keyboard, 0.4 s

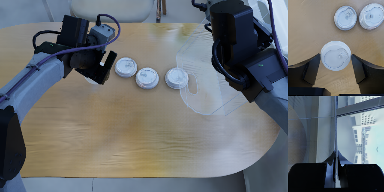R 279 490 409, 53 28 80, 42 -91 3, 3. L -151 741 454, 30 81 50, 83 3 -56, 80. Camera 848, 0 90 44, 100 0 0

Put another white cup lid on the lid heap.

R> a15 f18 w25 l8 x3 L> d50 f11 w12 e9 x18
